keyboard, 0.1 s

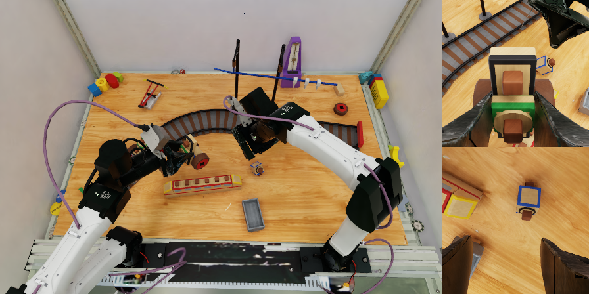R 80 790 460, -28 89 35, 81 3 58, 55. L -108 690 407, 81 9 58, 58 0 -81, 31. Camera 953, -2 86 51, 100 2 0

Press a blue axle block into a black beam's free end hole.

R> d5 f7 s8 k3 l1 L> d2 r5 s5 i1 e1 l3 x12
